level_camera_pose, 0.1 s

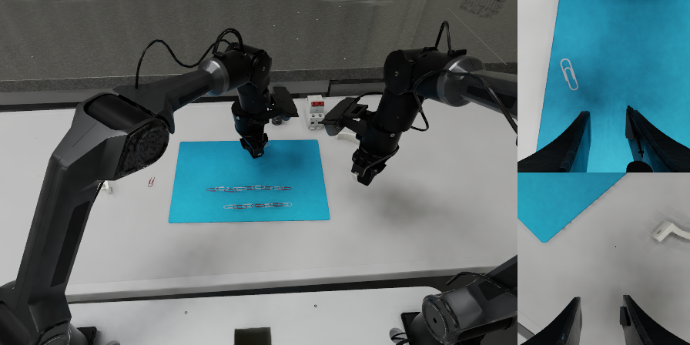R 200 497 417, 0 100 -3, 63 2 78, 26. L -9 554 540, 12 99 10, 25 7 -97, 27. Camera 596, 0 76 64, 100 0 0
R550624354500600497563502578026 L498638385512599510525507403027

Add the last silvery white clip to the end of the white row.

R550624354500600497563502578027 L500637390518598513535506407027
